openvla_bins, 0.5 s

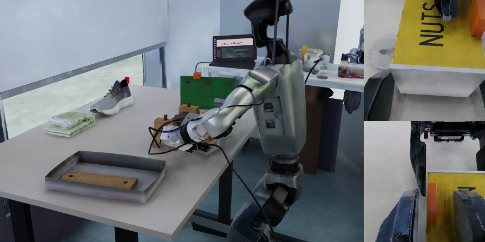R 101 48 1356, -56 60 -58, -80 -20 57, 24. L 60 85 1352, 53 24 81, 80 19 -57, 56. Camera 549, 0 -94 -33

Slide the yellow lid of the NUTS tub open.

111 124 141 127 128 127 71 128 128 128 128 128 128 46
